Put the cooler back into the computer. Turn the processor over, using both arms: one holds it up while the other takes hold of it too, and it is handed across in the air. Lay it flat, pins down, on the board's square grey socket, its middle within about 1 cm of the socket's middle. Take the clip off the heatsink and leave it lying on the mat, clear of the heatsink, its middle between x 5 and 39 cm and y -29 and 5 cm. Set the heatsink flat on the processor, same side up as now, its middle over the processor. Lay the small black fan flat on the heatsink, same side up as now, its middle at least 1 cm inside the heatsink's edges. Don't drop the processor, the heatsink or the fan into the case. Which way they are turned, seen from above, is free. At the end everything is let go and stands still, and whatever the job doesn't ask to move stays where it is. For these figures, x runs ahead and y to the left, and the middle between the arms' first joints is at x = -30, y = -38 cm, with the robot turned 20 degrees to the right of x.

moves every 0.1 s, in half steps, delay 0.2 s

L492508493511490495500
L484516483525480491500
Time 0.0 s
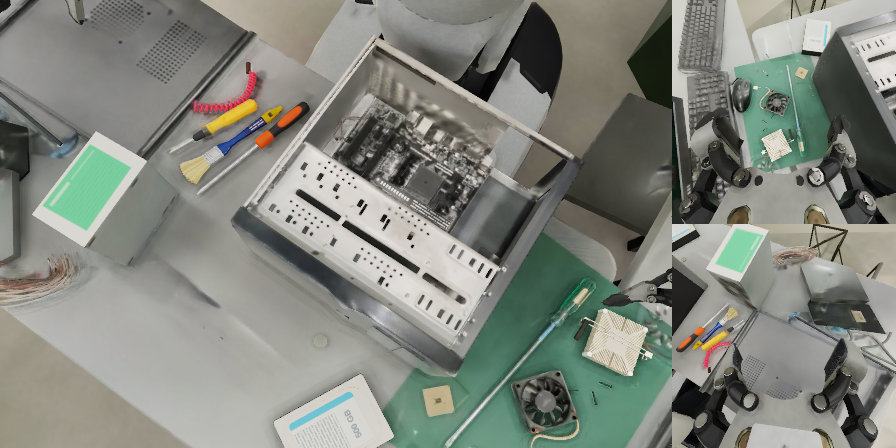C575 R394669363493561421401504512120e465649454 L586663254436559451439499579120e639634360

L469516481526478490488
L468518477526478488488
L463522477526480490481
L463524473525480491488
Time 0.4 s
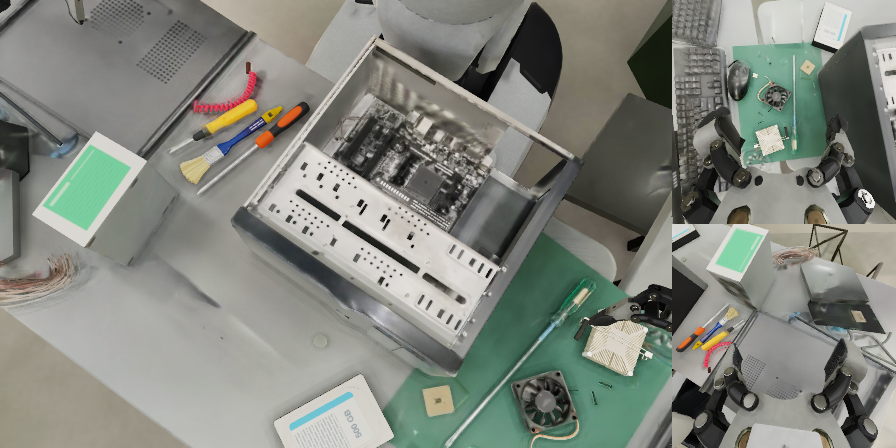C575 R394669363493561421401504512120e465649454 L582668249452575454423489563107e639634350

L463528471526478488481
L461528467526478488487
L457528469526478488479e480480406
L456530470526476488485e475474406
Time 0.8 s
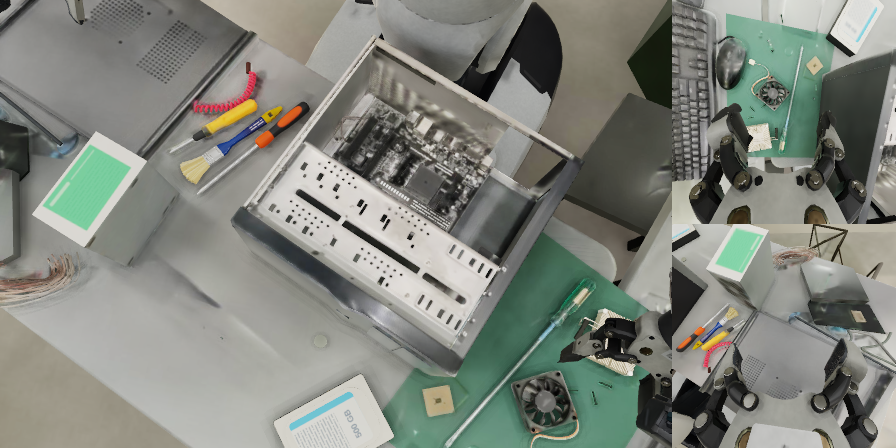C575 R394669363493561421401504512120e465649454 L576674244464585462414485548088e636633336

L454534475525478487477
L449538479526478488484
L442538484526476490483
L440540488524476489490e432486428
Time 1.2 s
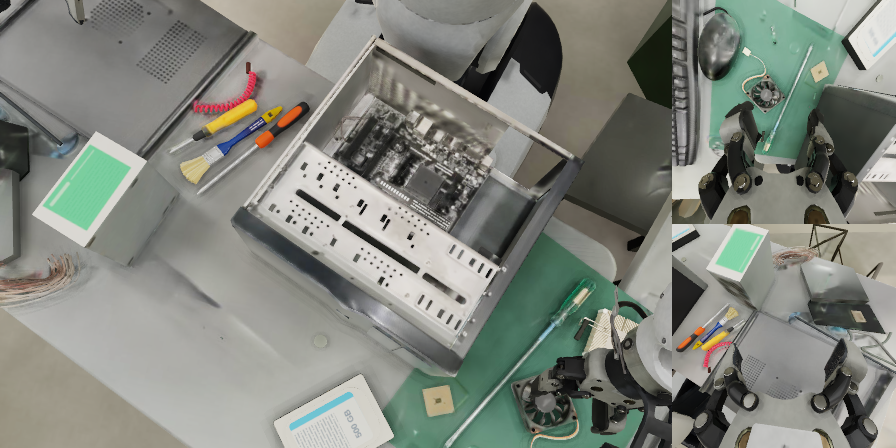C575 R394669363493561421401504512120e465649454 L567682240478594474405486528060e628631319

L456524491515488493494e468476449
L466524493514490492500
L456534496517480490500
L451530503515484495500
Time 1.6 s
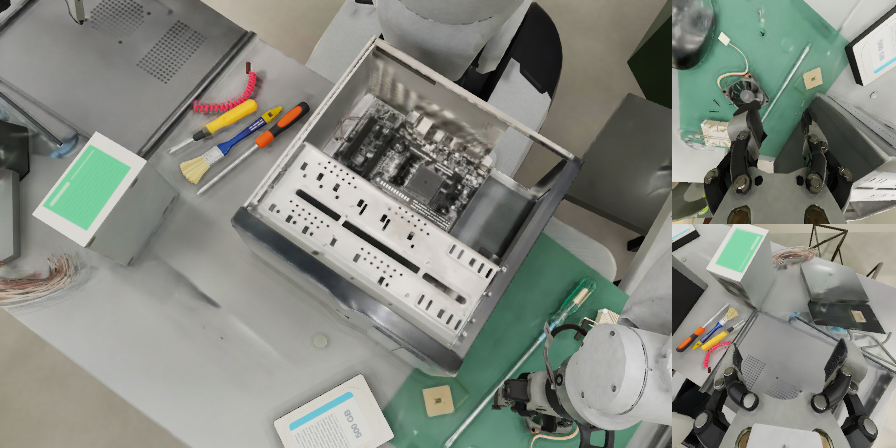C575 R394669363493561421401504512120e465649454 L559688238488598485401489513051e616630308

L452530500515486495500e443482462
L453534499518484492500e435476459
L456530500516486491500
L474516501509492496500
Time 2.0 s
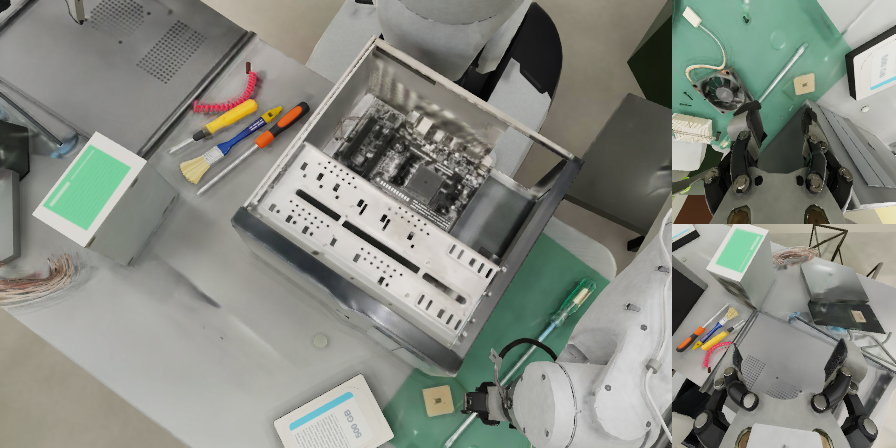C575 R394669363493561421401504512120e465649454 L548696239493600497400493500051e604629302

L480514500507494497500
L480518500506492495500
L475518503507492497500e464482483
L483514501507494497500e473478484
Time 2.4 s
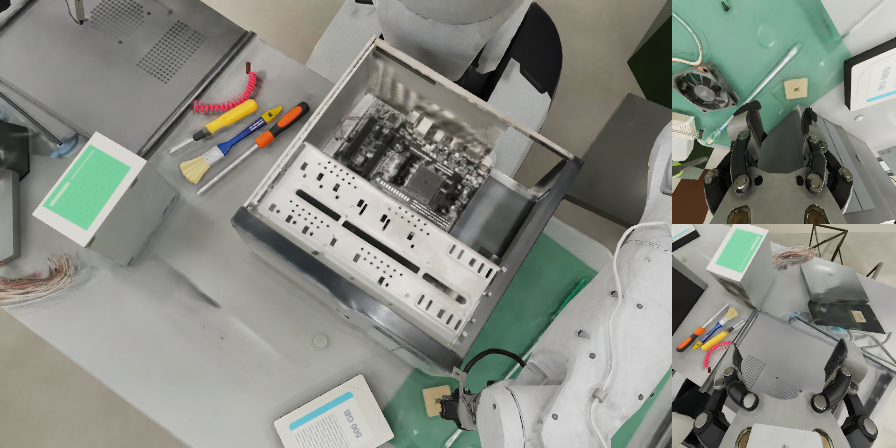C575 R394669363493561421401504512120e465649454 L543700239497600503400497493051e594627298

L493510494504496494500
L488508499504496498500
L489506500
L491506500502496499500
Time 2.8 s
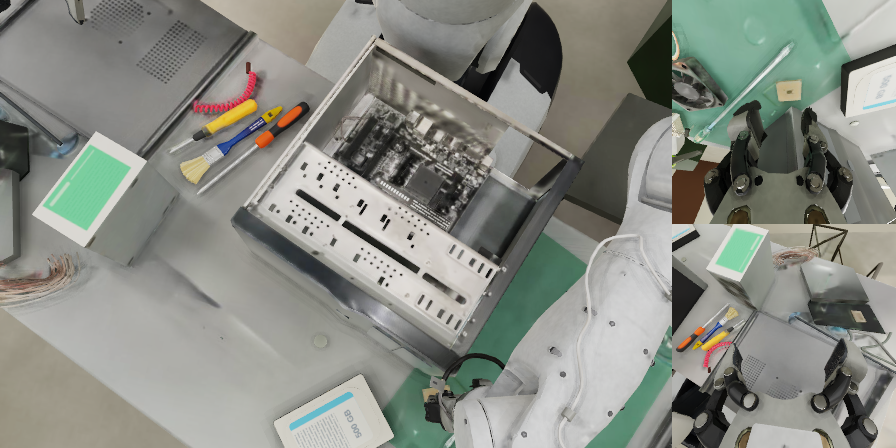C575 R394669363493561421401504512120e465649454 L540703239498600507401499489051e588624296

L489508500504496498500
L489508500e478484490
L495504498e490486492
L506500495
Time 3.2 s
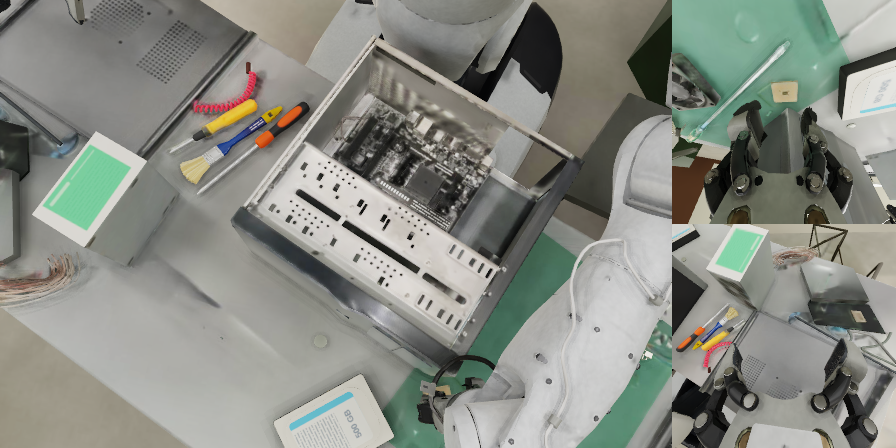C575 R394669363493561421401504512120e465649454 L537704240498600509401499487051e585623295

L505498496
hold
hold
hold
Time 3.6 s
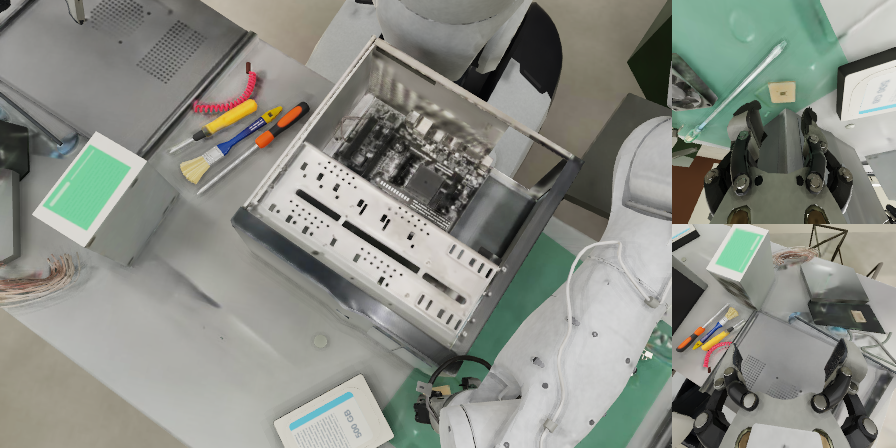C575 R394669363493561421401504512120e465649454 L538704239499600509401500487051e584623295

hold
L501516497499498498500
L501530497
L495530502
L495524502499498503500
L494518501
L497518503
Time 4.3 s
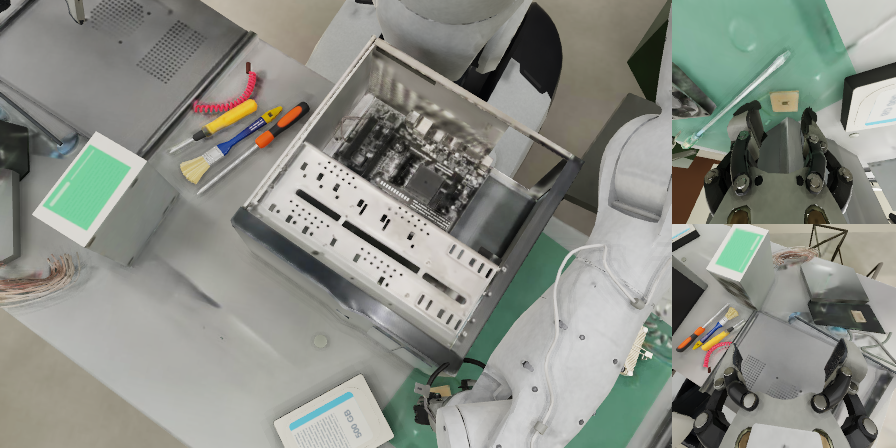C575 R394669363493561421401504512120e465649454 L538710238500600507401501486051e581623295

L495516504
L496512502500498500500
L496510502
L494510501
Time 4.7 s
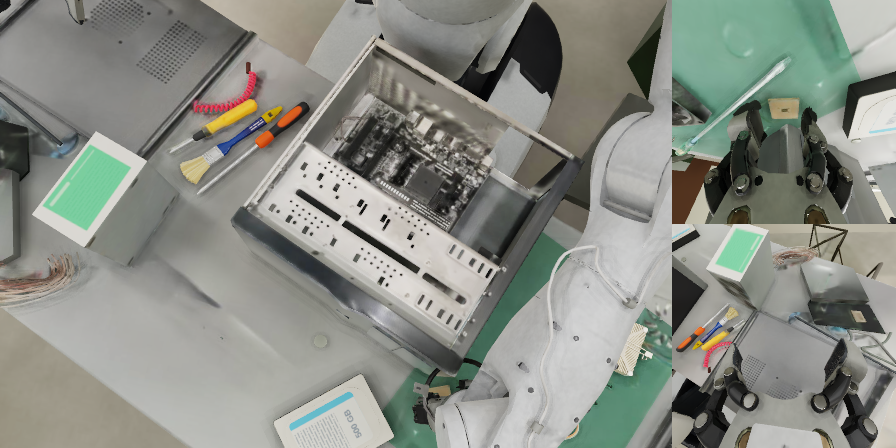C575 R394669363493561421401504512120e465649454 L539713238500600507401501485051e579624296

L494508501
L495502502
L495500502
L495500502
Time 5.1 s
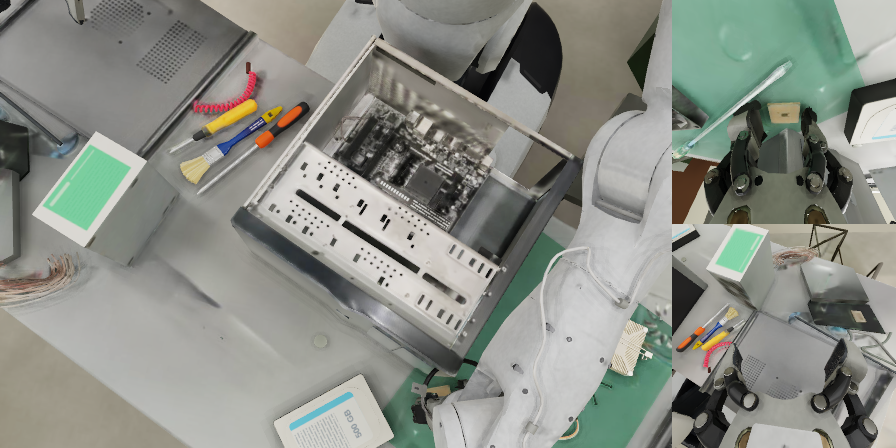C575 R394669363493561421401504512120e465649454 L538714238500600507401501485051e577624296

L496502502
L496502502500500500480
L496500502500500500480
L498500501500500500488
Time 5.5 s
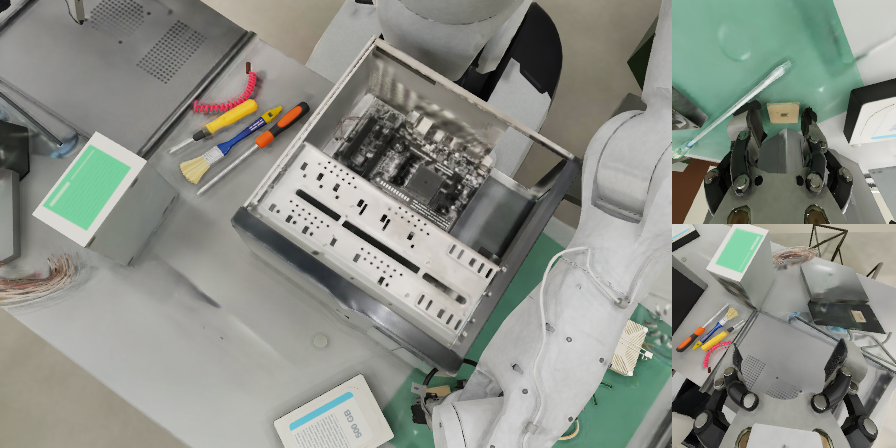C575 R394669363493561421401504512120e465649454 L538714238499600507401501485043e577624296

L500500500500500500493
L501500502500500500493
L501500502500500500493
hold
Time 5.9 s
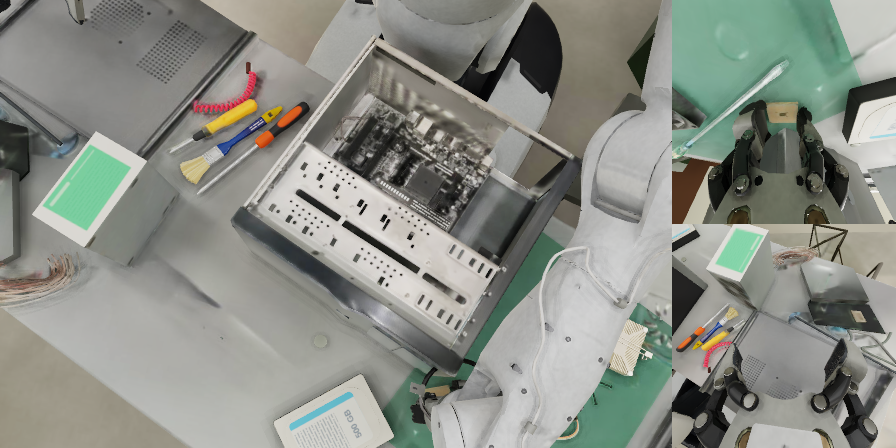C575 R394669363493561421401504512120e465649454 L537714238499600507401500485038e577624296

hold
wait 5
R512498492496492500500 L499480498500504504490
R526494484490486502500 L497458499498506510490
R542492477487482501490 L498440496496510521504
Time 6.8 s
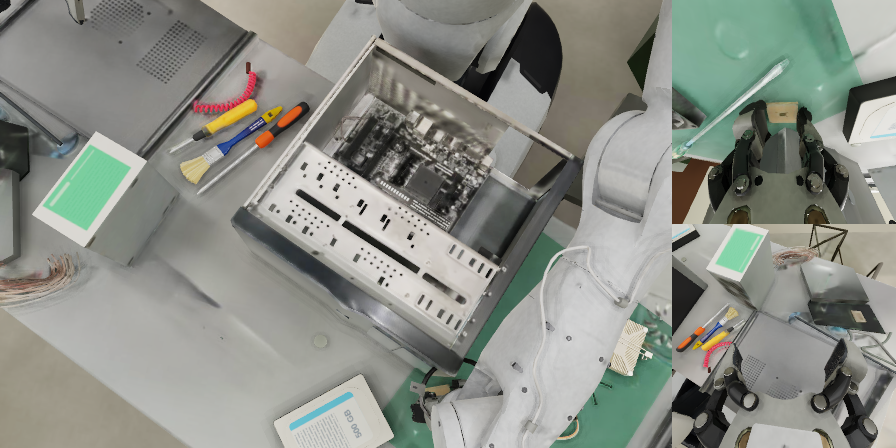C575 R395668363494560420401504510120e465649454 L538713239499600507401500486038e581624296

R553492472485478500490e499484522 L497434499499516531500
R561490466485476500483e495480528 L501436497499516531490
R565496469489476500488 L497442499498516529490
R547496477492484501493 L498462501498512521504
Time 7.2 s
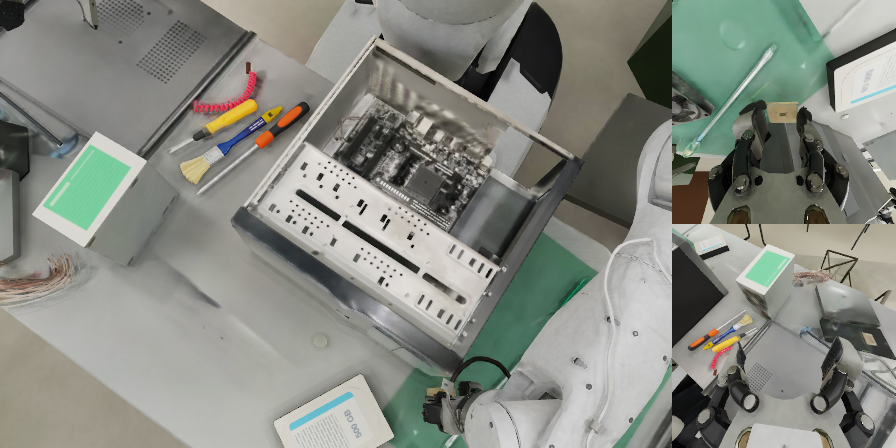C575 R405666356506551414400503495107e465648456 L537700238480598507402481495038e594624296

R544492476492486501487e498488514 L499464498500510520500e536484497
R556486468487482501488e492486517 L496452500501512526500e540480495
R551496477492484501492 L505458491497510517500
R552496474491484500486 L498454495497510519500
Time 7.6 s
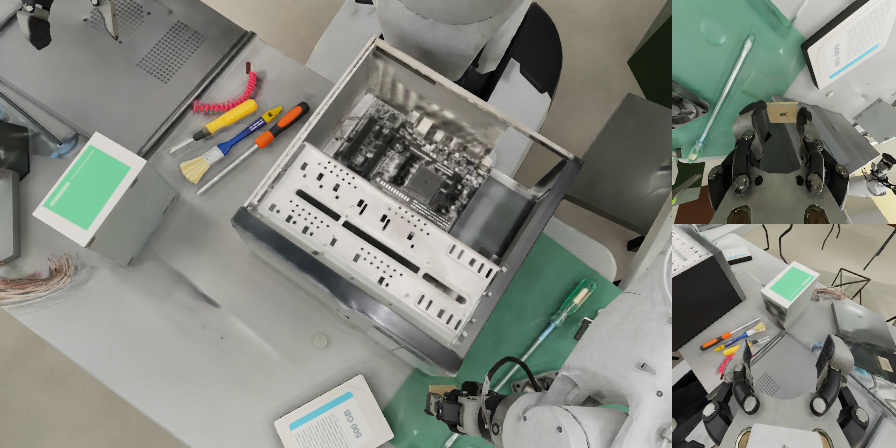C575 R416663350517543411402501482090e465646458 L537691239464593510407463504038e602623297

R559488467487480501488e481482515 L491444500499514527490
R551490472490482502493e475478518 L498452495498510521504
R550496475492484501487 L498454496498510521500
R558492469489482500488 L492444501499514527500e522476495
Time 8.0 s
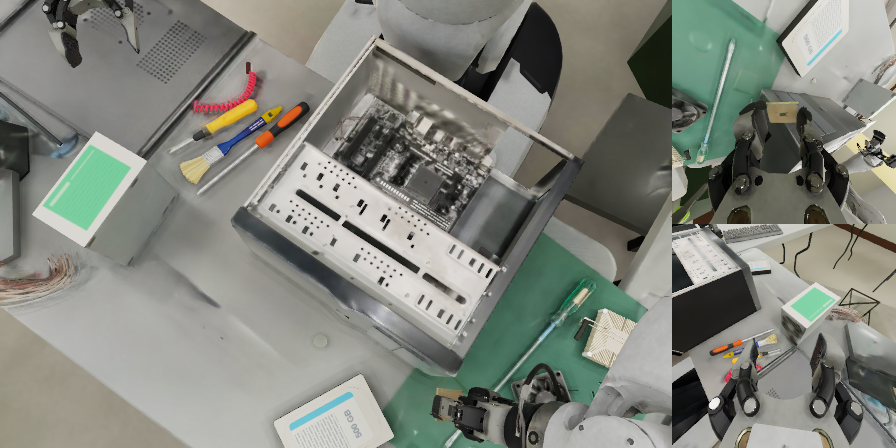C575 R426661345527537411405498470077e463644459 L536681238452587512414451512038e608620297

R551488472489484500492e474486505 L497452497498508521500e521474493
R551490472490482502490e471488500 L498458501498510516490
R560492468490480502491 L489452514500514524504
R551490472492484501495 L489458509498510521500
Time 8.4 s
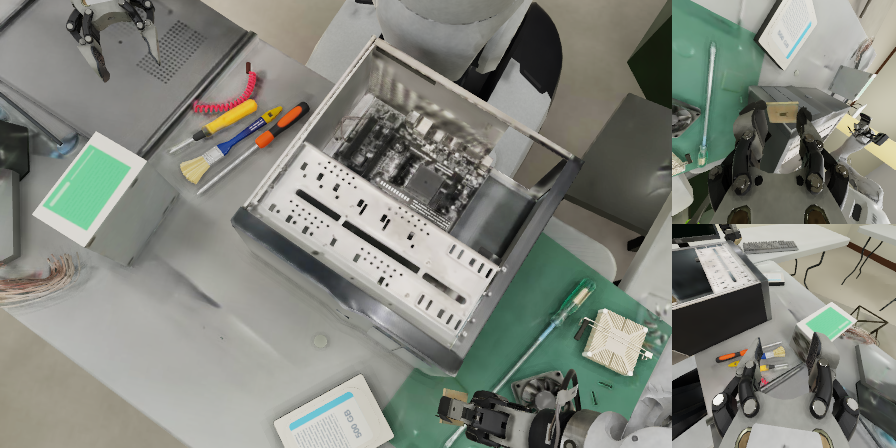C575 R436659339537530412409494460062e459643460 L535672240440578518425437519038e611617296

R549486471489484500500e474496490 L489466518498510521500
R558486467487480501500e466494487 L480460533499512527500e527492507
R548494474492484501500 L488470527500510520500e527486506
R549490471490484502500 L490482537498512516500
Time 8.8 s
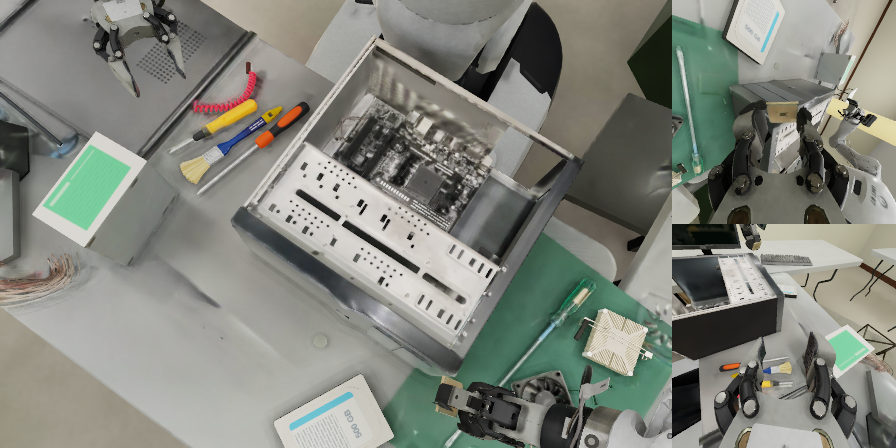C575 R448657333548524415415489449057e455643457 L531662244427565523440424525038e614617298

R557488466487482501500e469500475 L476472553498514525500
R548488470489486500500e459490483 L480478544498510521500
R547494477492484501500 L481482546500510520500
R553490472488482503500 L475478555500512524500
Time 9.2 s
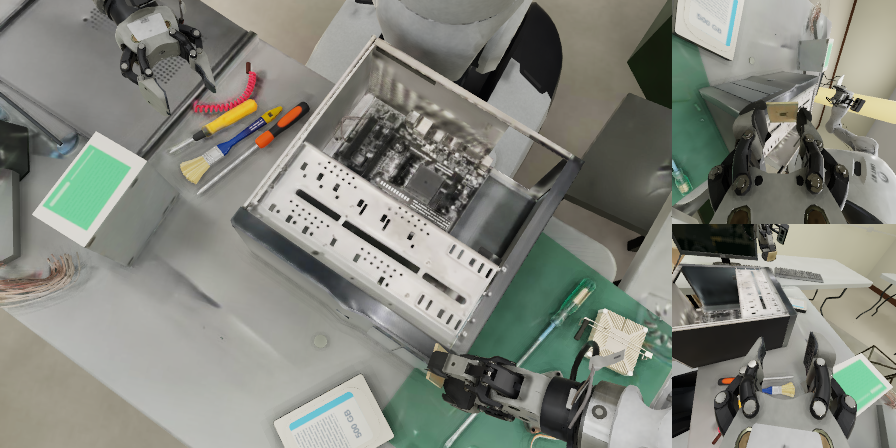C575 R458655326556518419421484441057e450644452 L528658252421555529453417530038e619617300

R549488471489484500500e468500468 L476484555498510521500e521496512
R548486470489484500500e459492468 L476484555498510521500e520494511
R551492472490482502500 L475488562500514520500
R549490471490484502500 L473488563501512522500
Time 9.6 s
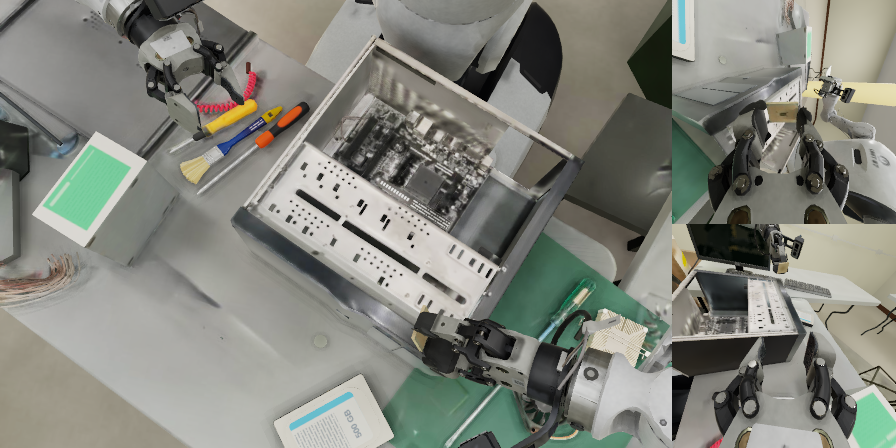C575 R468652321565513425428479434057e445644446 L523653263416542534470411534038e622619303

R549488471489484500500e476502456 L471486562499510522500
R550484469487484501500e468496453 L470484564499512522500
R549490471489482505500 L470484564501512522500
R549488471490484502500 L467486563501512522500
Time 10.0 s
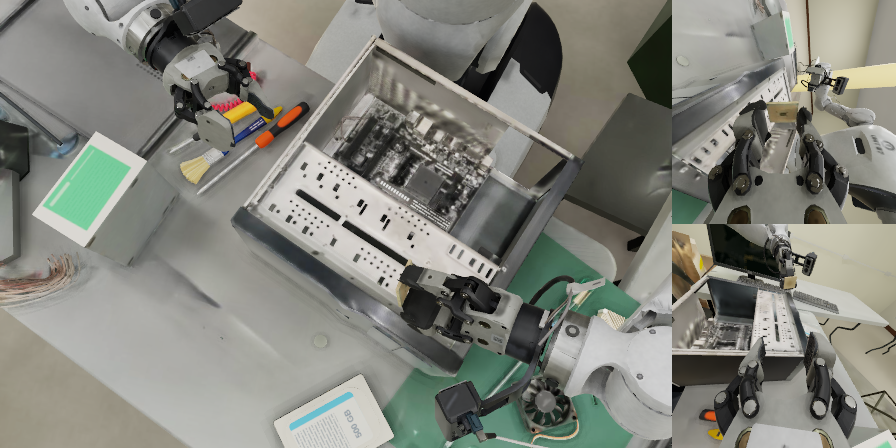C575 R478650315574508433437472428057e441646437 L517650276414529542487408537038e624621306

R550486471489484500500e482500446 L468486565500512524500
R547488472489484500500e474492448 L469486562499510522500
R529496482493490503500 L479492540499506513500
R524496485495492502500 L482494532500506511500
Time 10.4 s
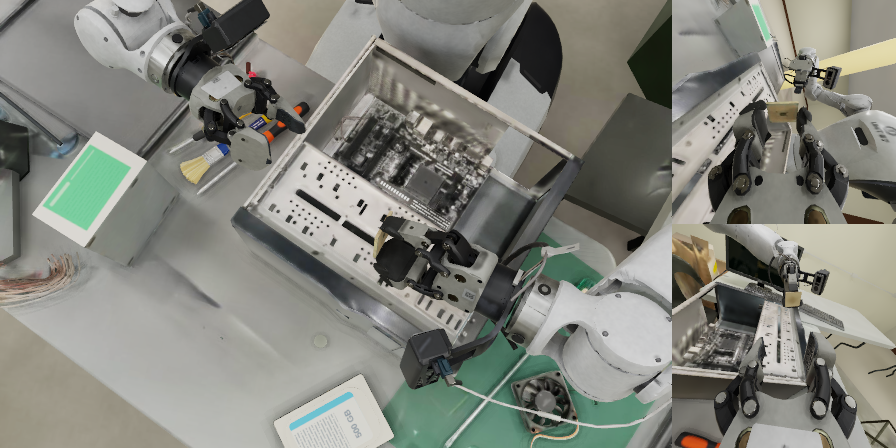C575 R489648309581504442447465423057e438646427 L511648289414514549506408538038e623626309

R527494486496492502500e482488469 L482494532500506511500
R524492485496494500500e473482470 L483494534500506511500
R517498490496494502500 L486496526500504509500
R514500492496494502500 L488496521501502506500
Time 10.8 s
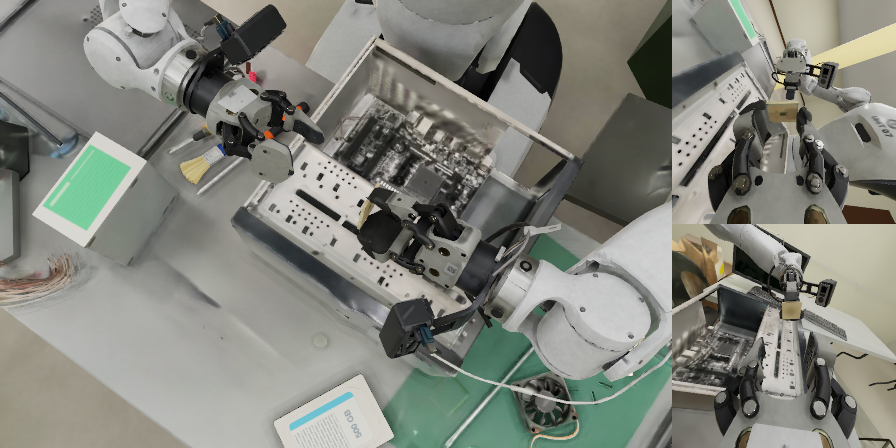C575 R494646307584502445450463422057e435645421 L508647295415509552513408538038e622628310

R512498492e483484481 L490496518501502506500
R510498493498496501500e476478485 L491498515500504504500
R507500497 L491500513502502504500
R506498495 L492498512500502504500
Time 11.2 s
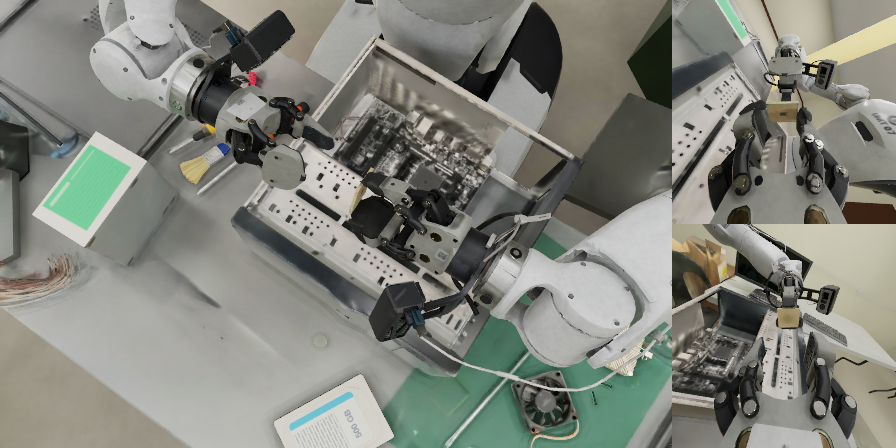C575 R496646305586502448453461421057e433643418 L506646298416506554517409537038e621629311

R507500497498498501500 L494498511
R509498496e484484485 L492498512500502504500
R505500496e483484488 L495498509
L497500503
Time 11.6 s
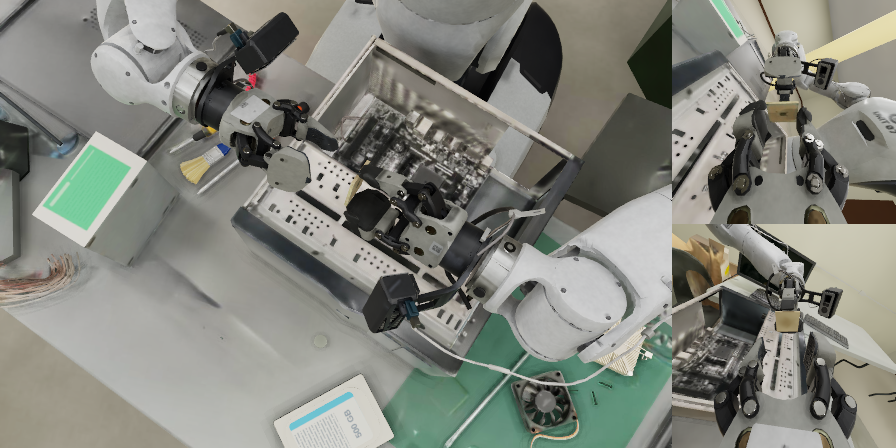C575 R498645304586501449454460421057e431641416 L505646300416504555520410538038e620630311

hold
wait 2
R512500492
R523498487
R527496486
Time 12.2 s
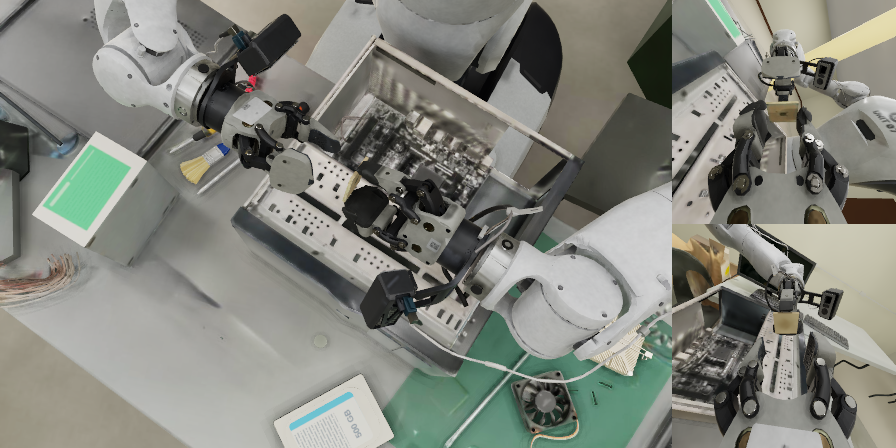C575 R498646304586502449454459421057e430640414 L505646301416503555521410537038e620631311

R521498488
R516498491e493492485
R513498494e490488487
R511502495
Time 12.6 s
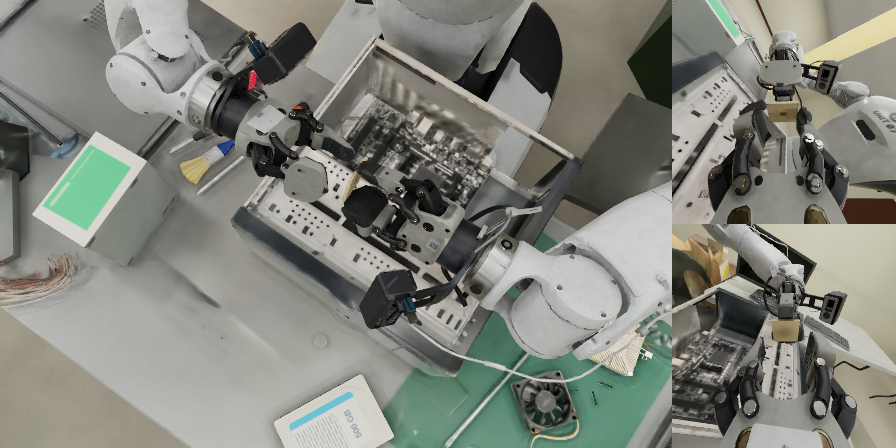C575 R503645301586501449454460421057e431641412 L505646301416503555521410537038e620631311

R511502495
R512498492
R512498492
R507498497
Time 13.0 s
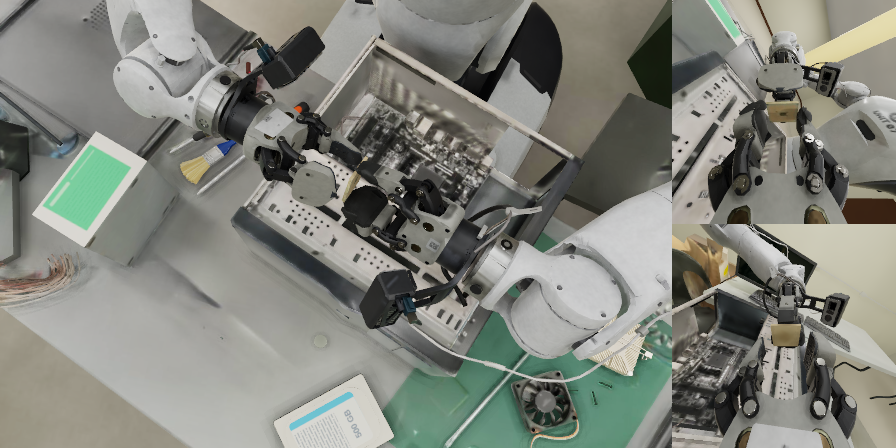C575 R505646300586502449454460421057e430640410 L505646301416503555521410537038e620631311

Re494494496
R502500499500500500474
R500500500500500500474
R500500500500500500484
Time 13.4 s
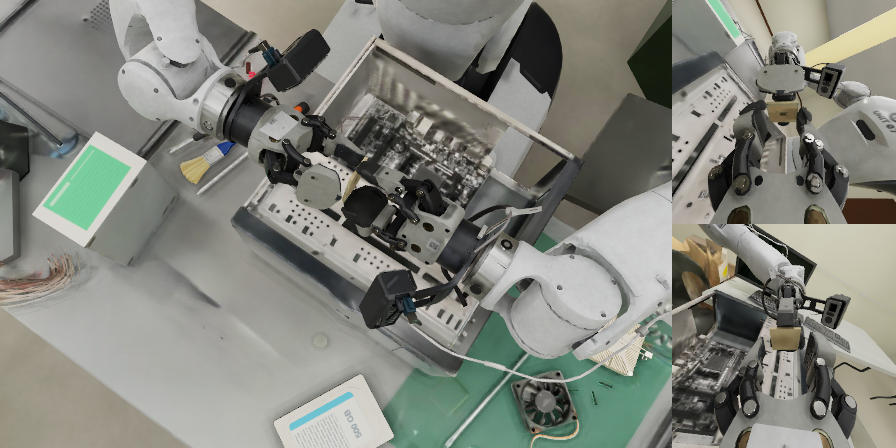C575 R505646300586502449454460421047e430640409 L505646301416503555521410537038e620631311

R500500500500500500494
R500500500500500500494
R500500500500500500494
R500500500500500500504
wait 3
L501500502500500500518
L501500502500500500518
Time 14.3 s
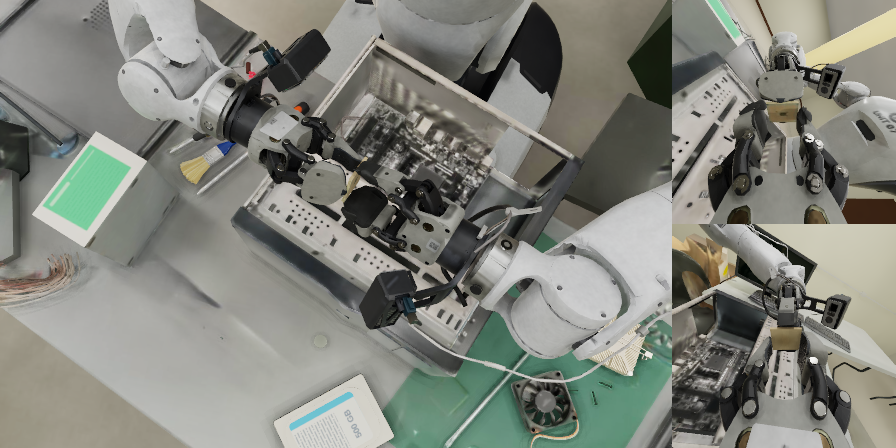C575 R505646300586502449454460421037e430640409 L505646301416503555521410537038e620631311

L500500500500500500512
hold
hold
hold
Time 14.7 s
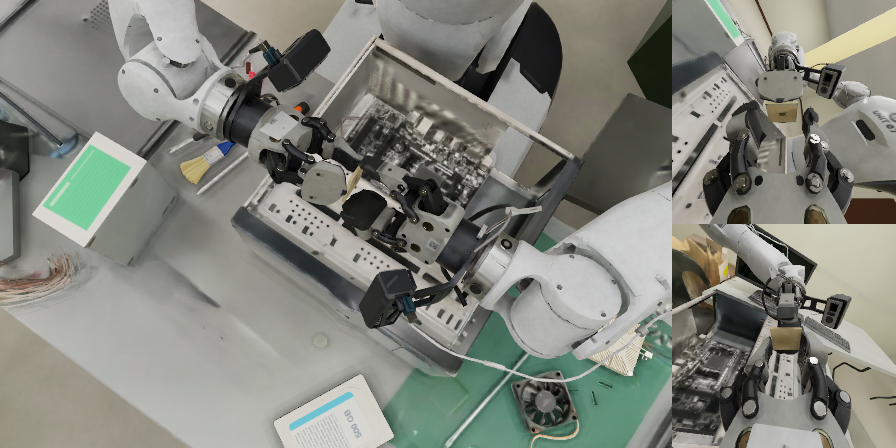C575 R505646300586502449454460421037e430640409 L505646301416503555521410537054e620630311

hold
L519500489497502499500
L538500478494504496500
R498500501509504509500 L549502467482508490500
R496502502520506520500 L551500468472512486500
R506498508521506523500 L553500472467512484494
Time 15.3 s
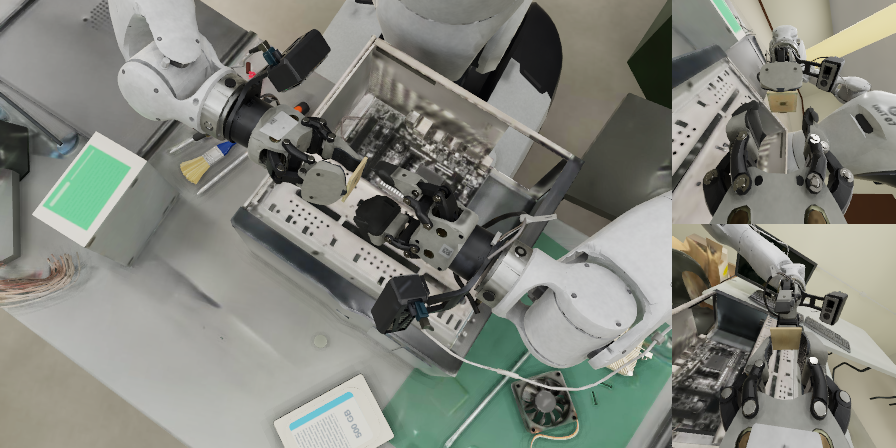C575 R505647300585506448454461420037e430639409 L512647298419509558520411541054e622627310

R511498510520508524500 L556502477465510485494
R520504515520506524500 L559502480465510485492
R523508518520506524500e486482484 L562504481466508483495e540436491
R530512522521506523500e493486479 L562504481466508483492e541432494
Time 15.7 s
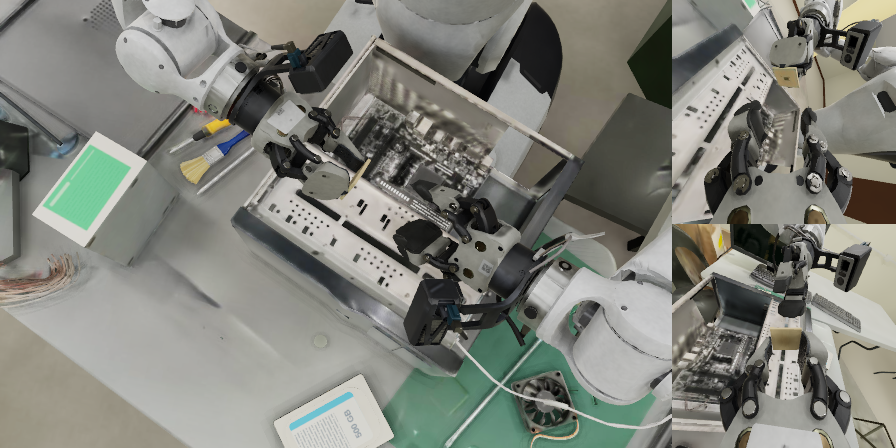C575 R506649301579530446455468417037e427636409 L523648294427533560514421560048e628619308

R533516525522504525500 L563508485468508482494
R540518526520504524500 L563510485468508482491
R543520527519506522500 L565512484467508480494
R544524530521506521500 L565516484469510479491
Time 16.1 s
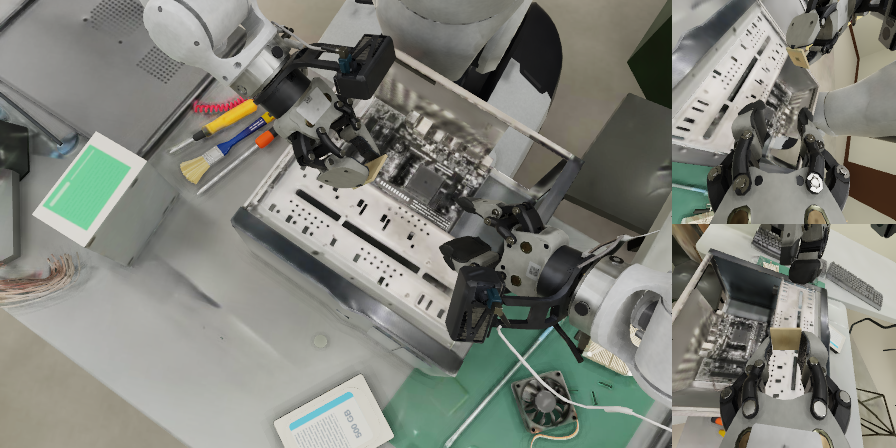C575 R511654305567553449455474414037e427635404 L536650290436556552508437577038e635607308

R546526530521504523500 L565520484471510480494
R532514518512500512500 L540512491483506488500
R532514516511500510500 L540516491484506490493
R531530519517506519500 L555528486477510484493e518462510
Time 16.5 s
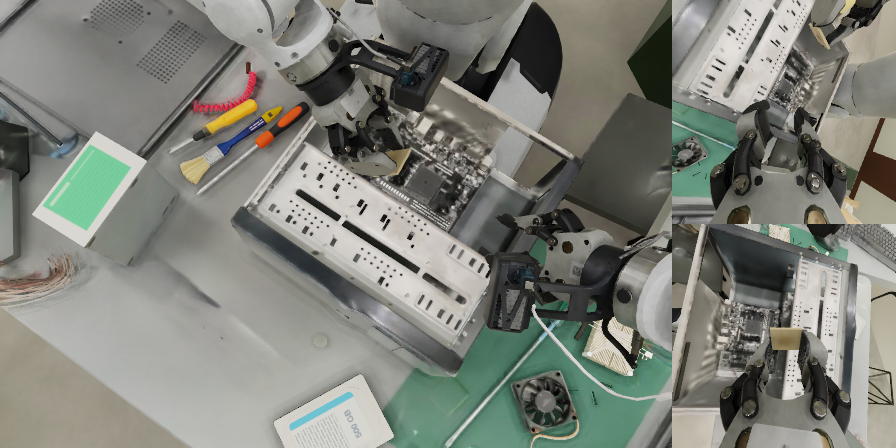C575 R519659311557569455455480413037e431636395 L548654286447573544506452587031e640599310

R532520518513502514500 L543520489483508486500
R526522514512502512500 L540524491483508488500
R524532513516506517500 L551534486480510485500
R525526513514504516500 L549532491484510485500
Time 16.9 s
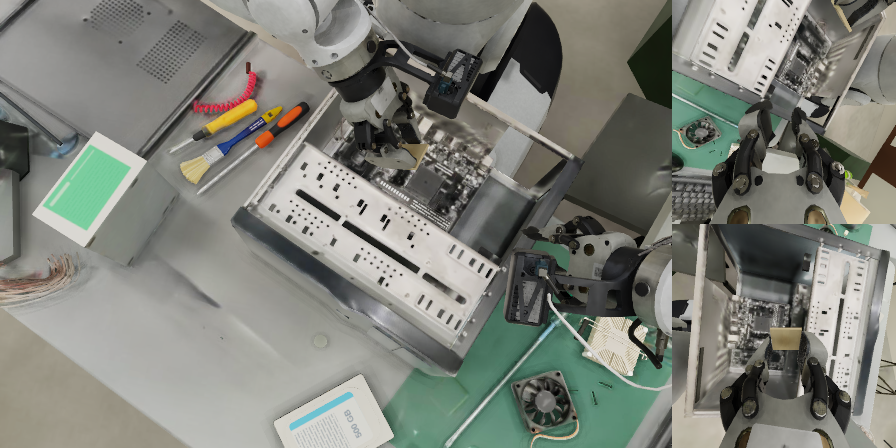C575 R523665314547579461453485413037e436637387 L558659283457583535507465593024e643594312

R524526509513504514500e517478451 L546534490485510487500
R522532510514504516500e517470444 L552542488483512486500
R518532510513502518500 L552542490484512485500
R519532509514504516500 L550540489487512486500
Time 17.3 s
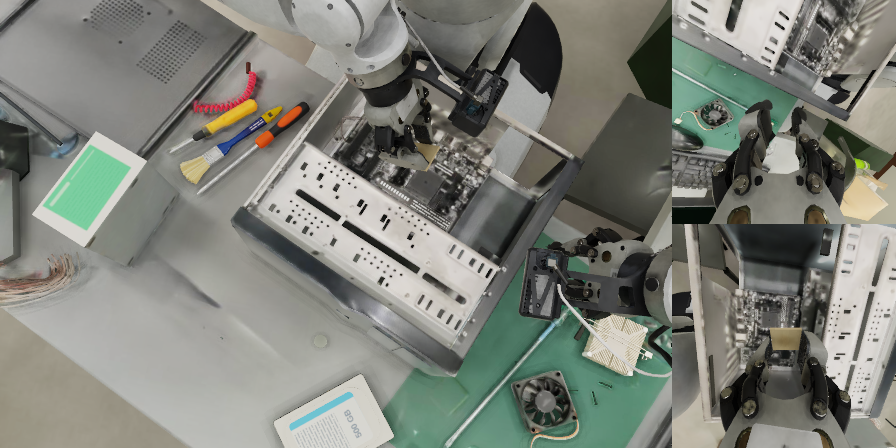C575 R528672317536588469451489414037e441635378 L568667280469592526512477597024e645591313

R519536507516506515500e530474449 L553542485485514487500
R519536507516504517500e526466446 L554544484485514487500
R512534503513504518500 L554544482488514488500
R516534506514504516500 L553544481491516489500
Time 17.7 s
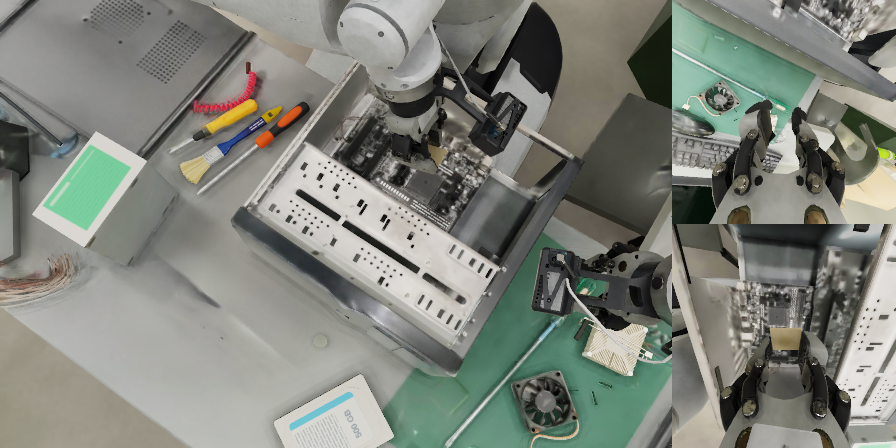C575 R531679319524595479448494415037e447632369 L579675276481597517520487597024e646589315

R516536506516504515500e538474459 L554544478488516488500
R511522504511502510500e520464462 L530528489494508492500
R504518498508502512500 L530528489496510495500
R507524501511504515500 L541538475490518493500
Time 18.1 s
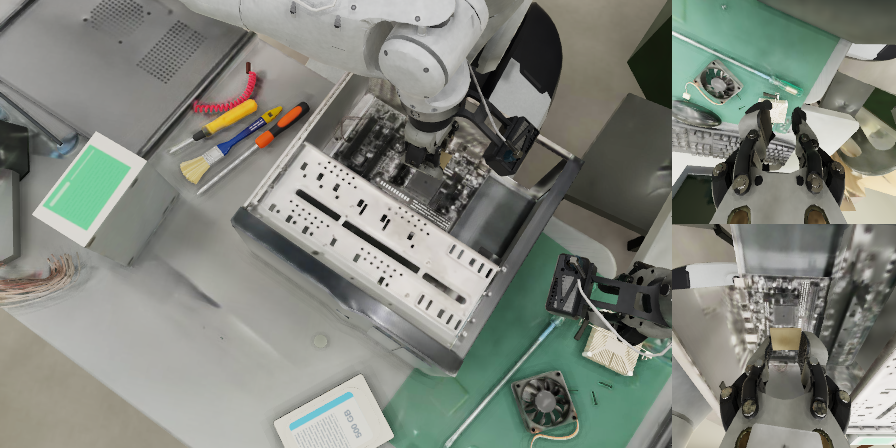C575 R533686320514598488446497416037e454627362 L589683272490599511529492595024e646589315

R513528505513504514500e542474466 L549542478491516491500
R511520504509504509500e528466470 L530528484496510495500
R500520496504502509500 L524522485497510497500
R499524498505500506500 L522522481496510495500
